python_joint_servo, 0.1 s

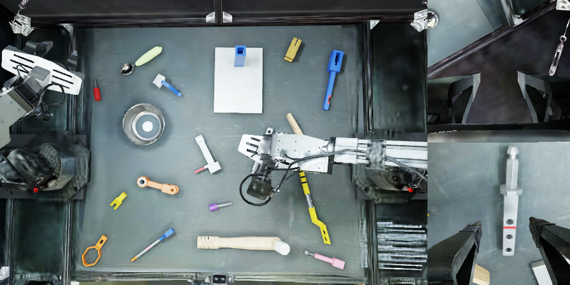R joints -7 7 26 3 57 -78, 34 -128 58, -4 -1 -100, 34 94 -3, 44. L joints 44 -35 49 -138 -55 -39, 268 362 202, 69 7 -72, 30 88 36, 44. Camera 1 -7 855, 8 2 -100, 0 -100 -2
right.servo_j([-0.117, 0.124, 0.458, 0.058, 0.992, -1.361])
right.gripper.move(0.044)
left.servo_j([0.762, -0.618, 0.849, -2.401, -0.961, -0.684])
left.gripper.move(0.044)

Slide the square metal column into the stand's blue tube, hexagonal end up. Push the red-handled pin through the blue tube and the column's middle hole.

right.servo_j([-0.115, 0.118, 0.459, 0.059, 0.988, -1.360])
left.servo_j([0.820, -0.594, 0.819, -2.546, -0.994, -0.722])
